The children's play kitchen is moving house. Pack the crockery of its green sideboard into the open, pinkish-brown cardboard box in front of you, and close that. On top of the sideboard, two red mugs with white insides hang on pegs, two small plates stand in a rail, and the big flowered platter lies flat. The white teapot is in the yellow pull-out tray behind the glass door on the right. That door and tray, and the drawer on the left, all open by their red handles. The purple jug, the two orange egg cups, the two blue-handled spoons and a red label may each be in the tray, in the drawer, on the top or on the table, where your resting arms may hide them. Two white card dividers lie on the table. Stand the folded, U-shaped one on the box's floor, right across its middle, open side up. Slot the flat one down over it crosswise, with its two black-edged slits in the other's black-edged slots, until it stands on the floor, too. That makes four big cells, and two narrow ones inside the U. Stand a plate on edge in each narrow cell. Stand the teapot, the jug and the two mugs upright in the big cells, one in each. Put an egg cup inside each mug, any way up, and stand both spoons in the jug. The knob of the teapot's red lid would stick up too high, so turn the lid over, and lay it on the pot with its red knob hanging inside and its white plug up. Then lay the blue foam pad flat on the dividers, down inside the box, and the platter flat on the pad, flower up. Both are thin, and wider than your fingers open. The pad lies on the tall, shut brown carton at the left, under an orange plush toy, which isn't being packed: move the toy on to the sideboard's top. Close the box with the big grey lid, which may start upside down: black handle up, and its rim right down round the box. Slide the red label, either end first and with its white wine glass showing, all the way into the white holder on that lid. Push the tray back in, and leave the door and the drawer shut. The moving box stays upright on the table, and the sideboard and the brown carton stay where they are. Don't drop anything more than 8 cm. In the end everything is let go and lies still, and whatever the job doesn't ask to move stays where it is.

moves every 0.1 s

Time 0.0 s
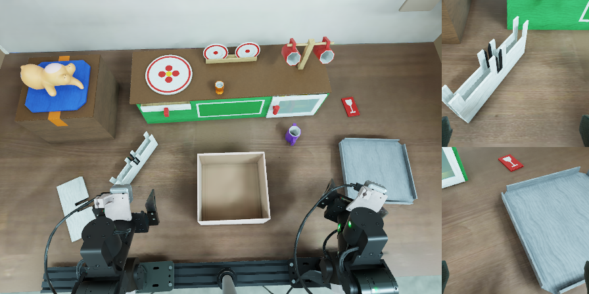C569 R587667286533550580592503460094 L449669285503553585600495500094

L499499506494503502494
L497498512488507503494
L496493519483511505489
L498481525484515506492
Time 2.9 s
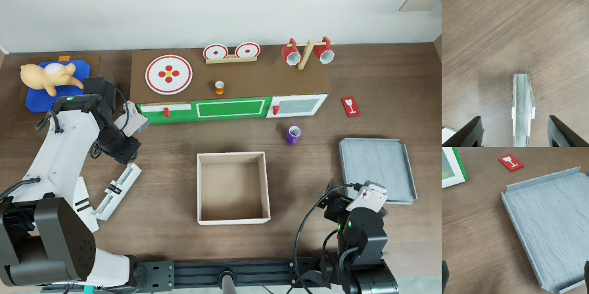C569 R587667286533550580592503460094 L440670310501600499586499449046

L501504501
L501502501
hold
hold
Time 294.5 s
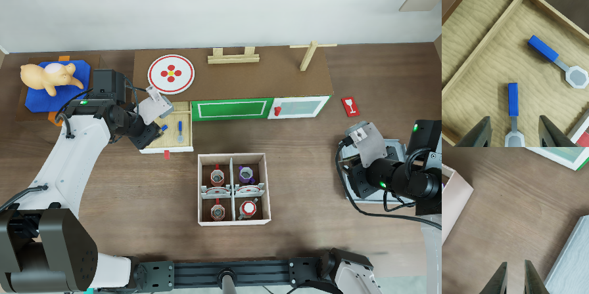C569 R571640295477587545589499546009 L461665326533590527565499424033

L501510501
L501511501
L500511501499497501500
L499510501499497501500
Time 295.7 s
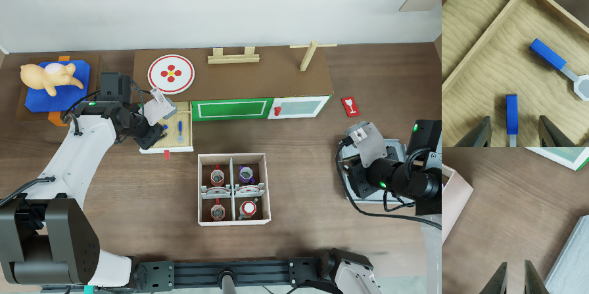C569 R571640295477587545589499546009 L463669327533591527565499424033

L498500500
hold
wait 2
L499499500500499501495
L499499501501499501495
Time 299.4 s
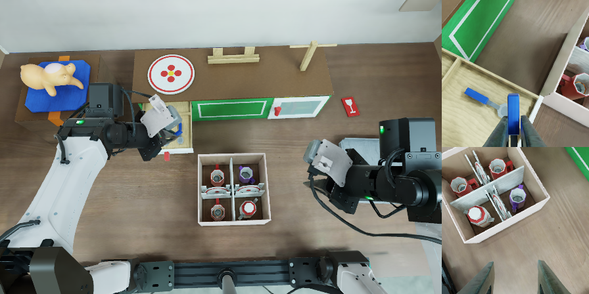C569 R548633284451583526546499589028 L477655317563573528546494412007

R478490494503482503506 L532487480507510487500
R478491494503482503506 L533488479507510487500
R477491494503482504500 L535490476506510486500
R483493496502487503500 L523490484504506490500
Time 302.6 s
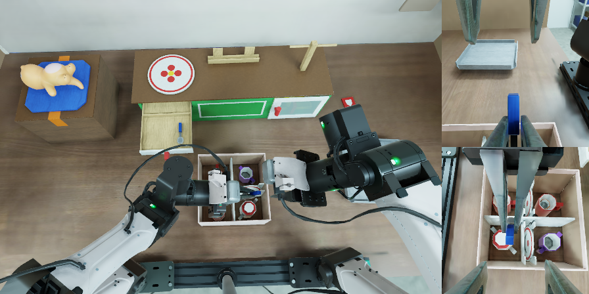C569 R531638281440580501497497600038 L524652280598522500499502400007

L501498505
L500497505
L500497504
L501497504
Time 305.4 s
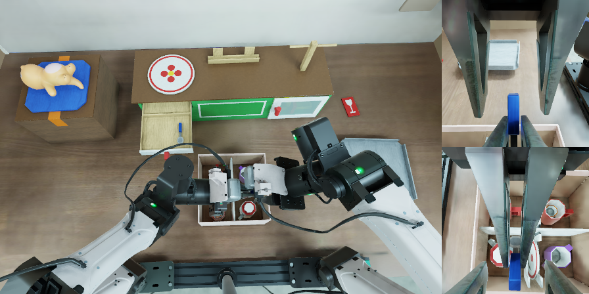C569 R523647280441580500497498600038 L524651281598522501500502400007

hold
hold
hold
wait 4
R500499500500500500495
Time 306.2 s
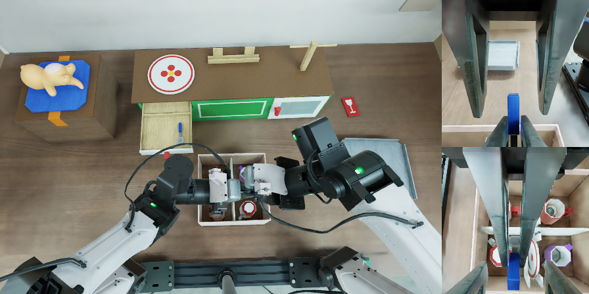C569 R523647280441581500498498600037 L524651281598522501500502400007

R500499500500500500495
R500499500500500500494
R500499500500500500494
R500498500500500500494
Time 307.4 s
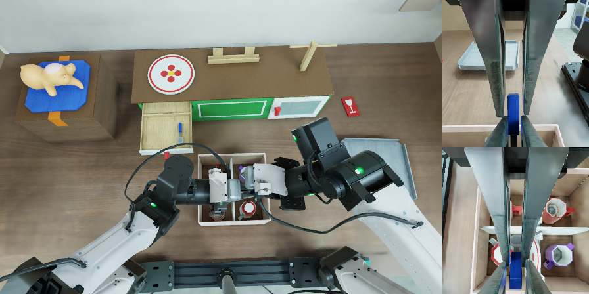C569 R524648280441581500498499600010 L524651281598522500500502400007

R499498501501500500495
R499498502501500501495
R499498502501500501495
R499498501501500500495
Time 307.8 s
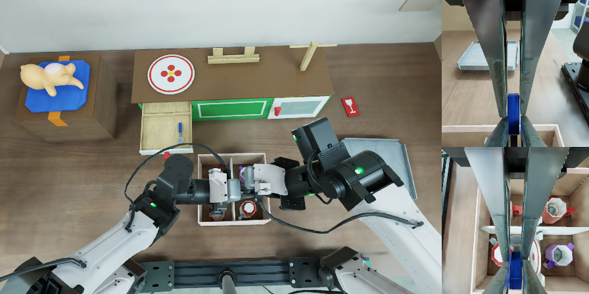C569 R524647280441581500498499600007 L524651281598522500500502400007

R499498501501500500495
R499498501501500501507
R500498501
hold
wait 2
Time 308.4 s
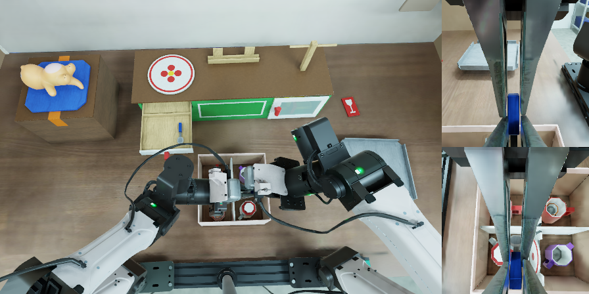C569 R524647280441581500498499600007 L524651281598522500500502400007

L500500500500500501516
L500500500500500501516
L501499500501500500509
hold
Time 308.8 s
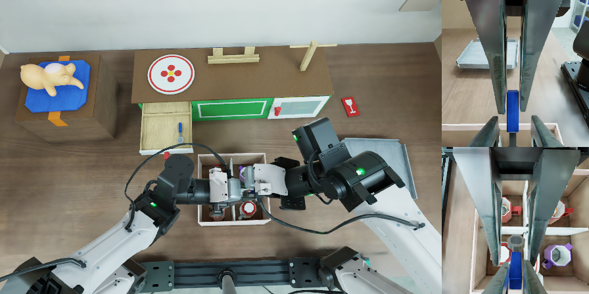C569 R524647280441581500498498600007 L524652281597522500500501400022

hold
hold
R499501503498505498500 L485496501
R499501506497511496500 L470493501501498500500
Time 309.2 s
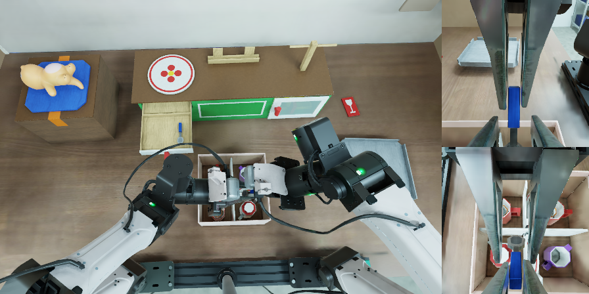C569 R523647280440580501500498600007 L522652282597524502502500400022

R500501507496513496500 L468490499
R502502509494518494500 L470490495500496502500
R502502511493522492500 L470495493495492506500
R502502514493526491500 L469492497495487508500
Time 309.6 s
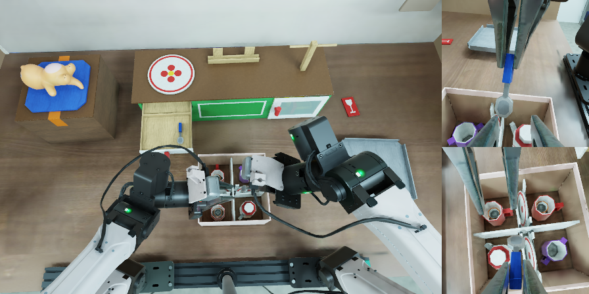C569 R522645283443582507515502599007 L510650280595530507510493401022

R502503516492528490500 L470490503497484510500
R504505518491529489500 L468490508497481511500
R504506519491530489500 L465492510497480512500
R505507519491530489500 L461493511496479513500
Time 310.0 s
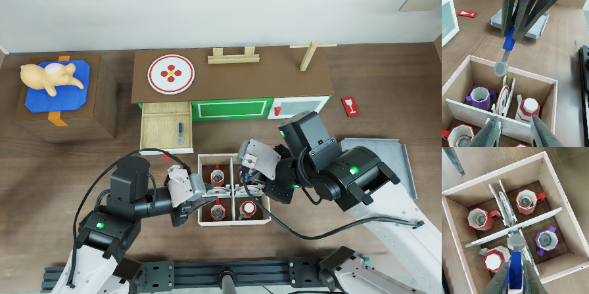C569 R521644288452586515539506592007 L499648281588543522530487406022

R505507517491530489500 L459494511496480513500
R505507517492530489500 L456494511496480513500
R506507517492530489500 L455494510496481514500
R507507513494523491500 L470495507499488510500
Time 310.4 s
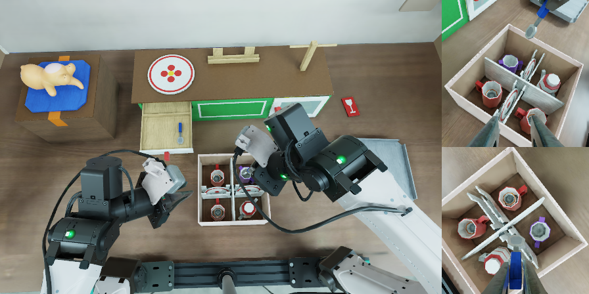C569 R521644293462591519561509578007 L485646283574557535552484416022

R507508512495522491500 L470495507500489510500
R506508511494523490500 L464498505496486511500
R504507510496519491500 L470498505497489509500
R505508510496521491500 L469497506497489510500
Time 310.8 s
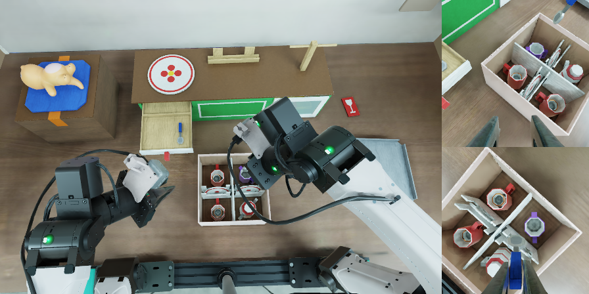C569 R521644295470593520575510566007 L475644284563565543564488425022

R506509510495523490500 L463499504494487510500
R506508509496519492500 L470499504495489509500
R506510509496520491500 L468499505495488510500
R506510508495522490500 L464499503493486511500
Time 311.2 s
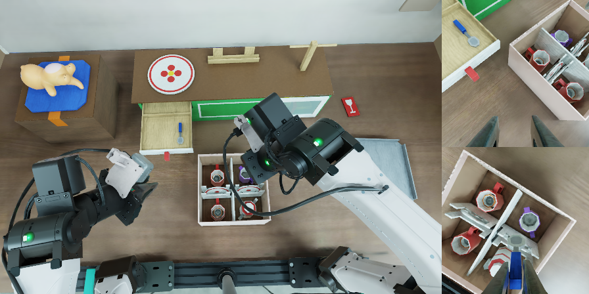C569 R521645297479596519586509551007 L465643286550573547576490435022

R505510507497518491500 L470500503494488509500
R505512507497519491500 L471501502494489509500
R506511505497519491500 L471501500493488508500
R506511505497518491500 L471500501493487508500
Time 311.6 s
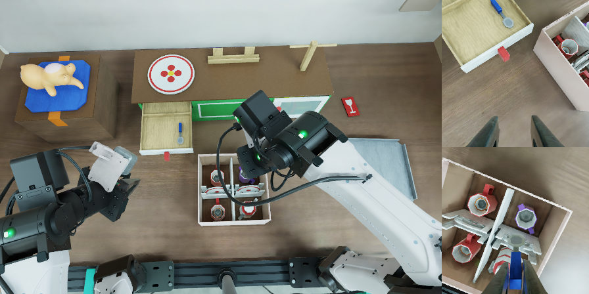C569 R521646299486597518593507536007 L455642287537579549584494446022

R506510504498514492500 L480501500494491506500
R506513504499509493500 L483502499495492505500
R505516504500505494500 L485502498495492504500
R505520503500503493500 L485502498495492503500
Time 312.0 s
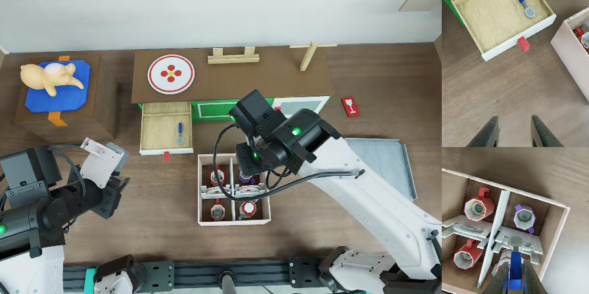C569 R521647300488598518596507528007 L450641288528583548588498452022

R506523501499503493500 L487502498495492502500
R508525499497502492500 L488502498495493502500
R508525499497502492500 L490502498495493502500
R508525499498502492500 L490501498495493502500
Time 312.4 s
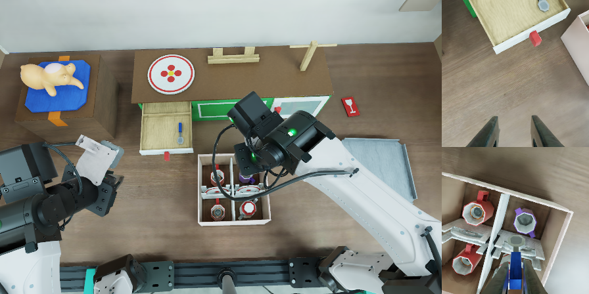C569 R521650300488598518596506528007 L447641288523585547590500456022

R508525498498502492500 L490502498495493501500
R508522498497502492500 L492502498496494500500
R508519498498501492500 L495502498497495500500
R508517498498501492500 L498502497498496499500
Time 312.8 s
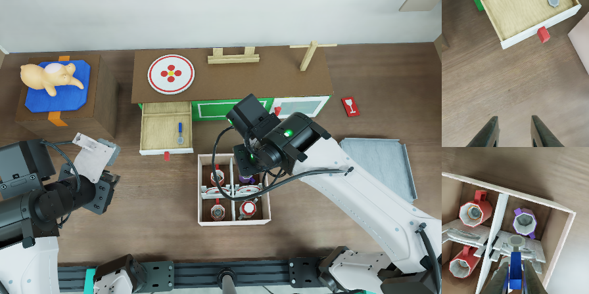C569 R521652300489598517596506527007 L445641288521587546591500459022

R508515498498501493500 L498502497498497499500
R508515498498501493500 L499502497498497499500
R508515498498501493500 L499502497498497499500
R507513498499501493500 L499501498498497499500
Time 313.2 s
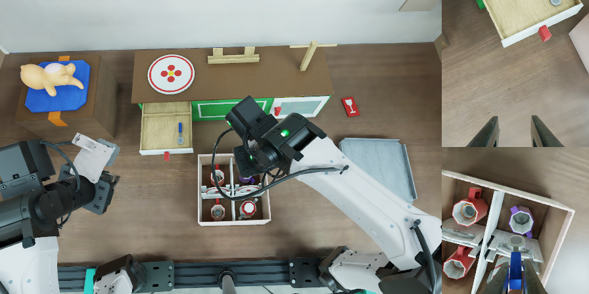C569 R521654300492598516596504527007 L445642288520587545592500460022

R505508499500501496500
R503503500
R502501501
hold
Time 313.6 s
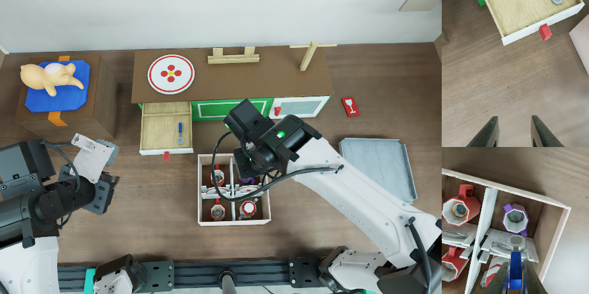C569 R523656300496599516596500527007 L445642288520587545592499462022

hold
hold
R499508499
R499516498
R500523497
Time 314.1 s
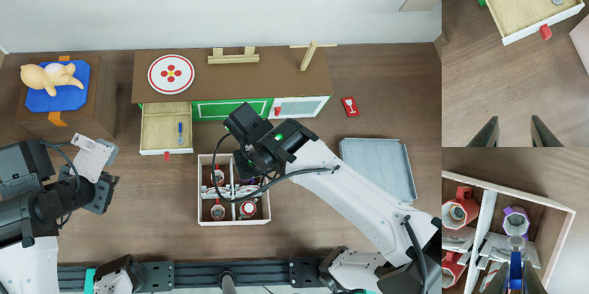C569 R522660300495598517597500526007 L444642288520587545592499462022

R500526496
R500527497
R500529497
R500519497
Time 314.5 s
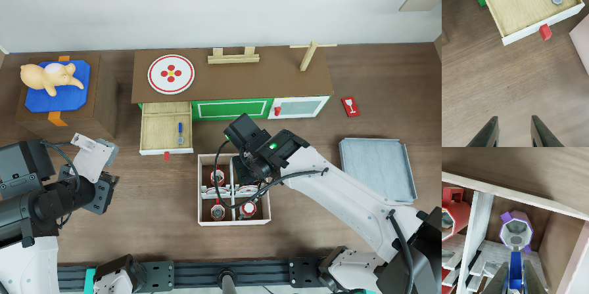C569 R523669300495598517597501526007 L444642288520587545592499462022

R500518497
R499517499
R499519498
R500513497
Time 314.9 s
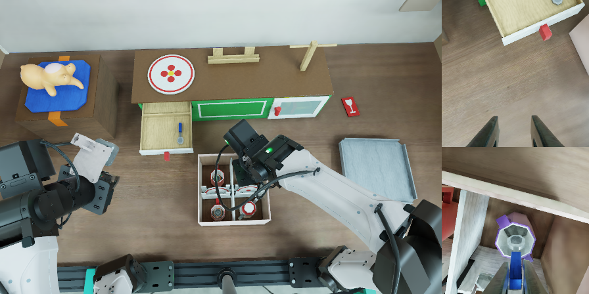C569 R523674299495598517597500526007 L444642288520587545592499462022

R499510498
R498509500
R499511499
R499511498
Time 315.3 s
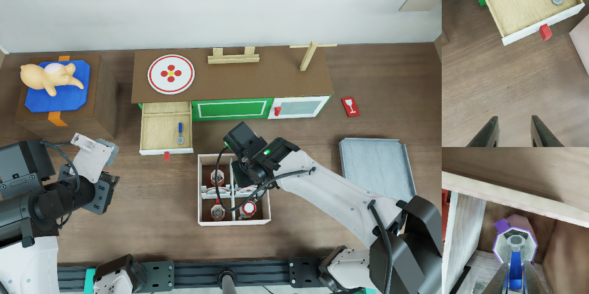C569 R522677300495598517597501526007 L444642288520587545592499462022

R499510499
R499510499
R499508498
R499505498
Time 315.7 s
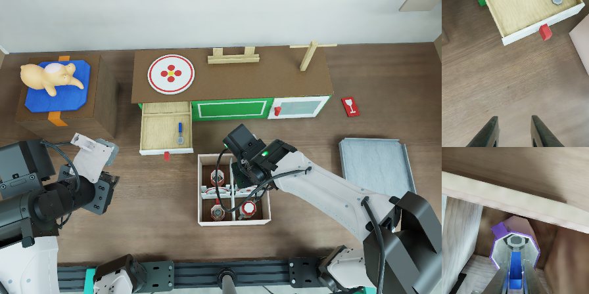C569 R522680300495598517597500526007 L444642288520587545592499462022

R499502499
R499501499
R499501499
R499501499
R499501499
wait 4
R499500500499500500516
R499500500499500500516
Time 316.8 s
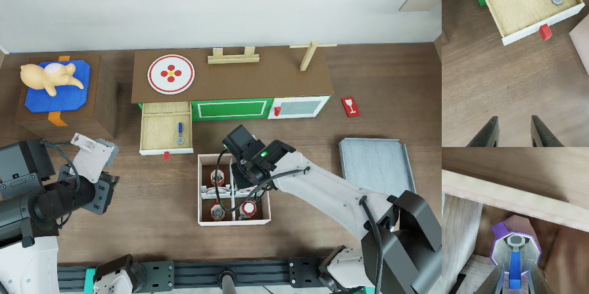C569 R522681299496599516597500526018 L444642288520587545592499462022

R499500500499500500509
hold
R499498501
R499498501
R498488501503500503500 L511502510500497500500
R497478502506500506500 L522503520499494500500
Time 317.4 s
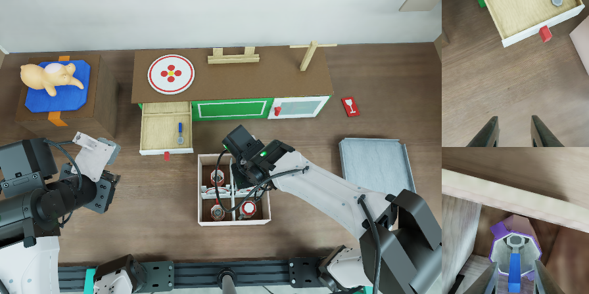C569 R522681299496599516597500526022 L445642288519587545592499462022

R498478502506500506500 L519504517498492499500
R498472501505500505500 L519506517496487499500
R499471500503500503500 L522504523497485500500
R498469502503500503500 L524503526498485500500
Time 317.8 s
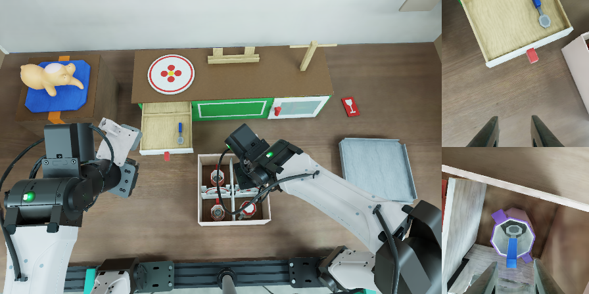C569 R523675298495598517597501526022 L456643296517588544594499465022

R498460507507499505500 L523502527498482500505
R502455507509498506500 L524501528499482500505
R505455507509497506500 L523500528499483500500
R516459506510495505500 L523502529499482501500
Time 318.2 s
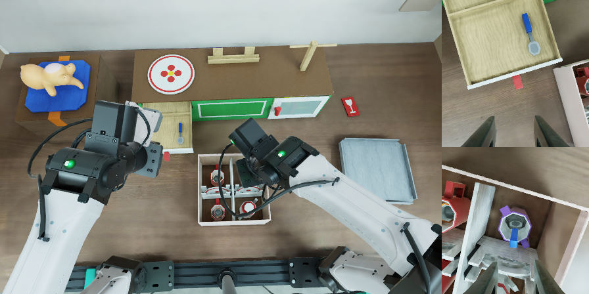C569 R524665298491597521596502528022 L465644305512590542597498476027

R527463505511494504500 L523503531500482501500
R533466502510494504500 L524504530501483501500
R538473497509493503500 L519510529500482501500
R541482494507492501500 L517514528500481501500
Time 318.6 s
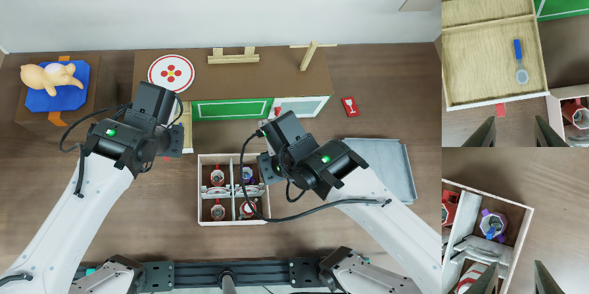C569 R533655300487594531595503531022 L473646313506591541599499488027

R540485492506492501500 L514518528500481501500
R539486492506491501500 L508519522501486500500
R539486492505491501500 L502518517502491499500
R538487492505490501500 L499517512502495499500
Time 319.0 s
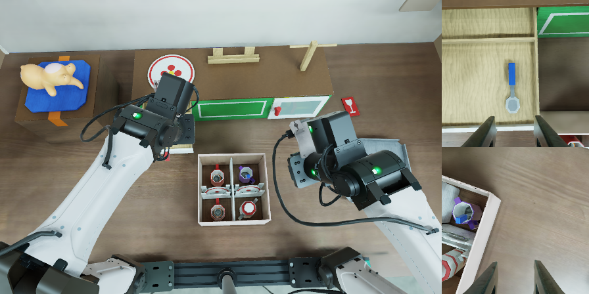C569 R549649299485592536594502534022 L477652322502590543600497501027

R536487492506490501500 L499516504500497501500
R533488491506489502500 L497517498497498502500
R529489491506489502500 L496514497497498502500
R520492493505489502500 L497512497498498502500
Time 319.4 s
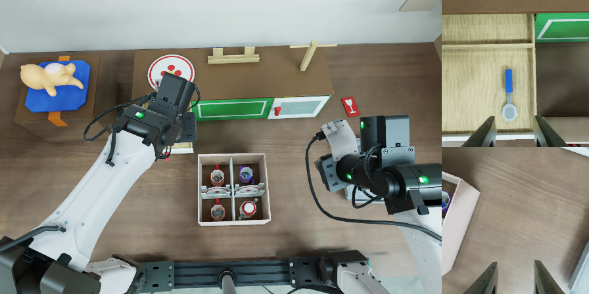C569 R562645297483590539593501537022 L478653323502590543600497501027

R513491495506489501500 L497512497498498502500
R510490496506490502500 L497512497498498502500
R510489496506492502500 L497510497
R508488498506493502500 L498505499
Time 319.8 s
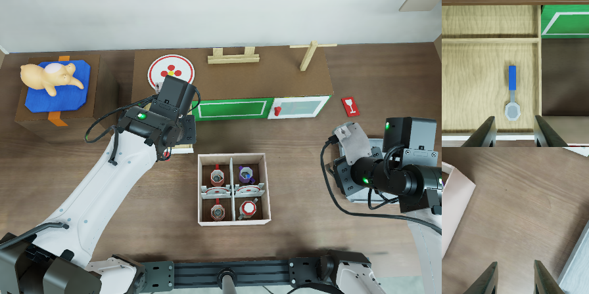C569 R568645295480590539591502542022 L477655322500591541600498503027

R506487499507494501500 L499502499
R505486500507495501500
R505486500507496501500
R506485501507496501500
